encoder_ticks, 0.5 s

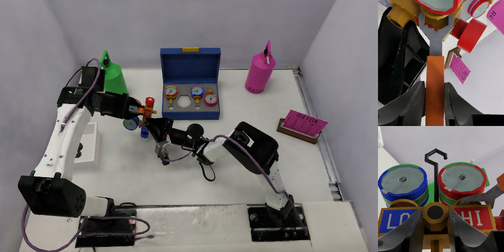R joints 51 123 58 76 -27 -63, 312 159 167, 20 97 17, 36 -23 90, 22. L joints -7 80 84 -64 21 -80, 312 182 260, 44 -42 -80, 80 -23 56, 16. Camera -173 20 939, 52 -1 -85, -2 -100 0
2626,3443,2702,2913,1742,1337,22,1968,2959,3004,1318,2290,1137,16

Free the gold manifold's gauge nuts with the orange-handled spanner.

2627,3443,2700,2922,1750,1331,0,1959,2952,3014,1317,2283,1143,0
